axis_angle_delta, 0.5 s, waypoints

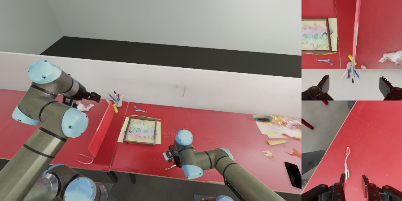R 238 -118 68, 0 0 -100, 86 50 1, 32. L 376 374 412, 46 -1 -89, 2 100 0, 88. Camera -68 26 943, 67 4 -74, 10 -99 3

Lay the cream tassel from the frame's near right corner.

right position: -1.2 -0.9 -2.0; rotation: -0.02 -0.14 0.99 0.3; gripper: 3.2
